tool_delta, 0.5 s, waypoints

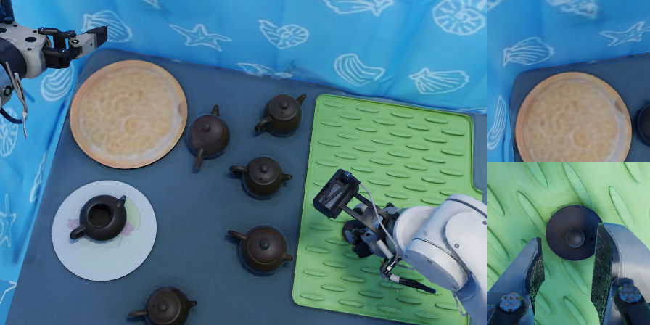R 190 857 154, -29 93 24, 64 0 77, 28. L -240 585 380, 30 50 81, 95 -5 -32, 120. Camera 920, 0 95 30, 100 0 0

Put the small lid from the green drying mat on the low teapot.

R482506527500500500501 L500500500500500500500
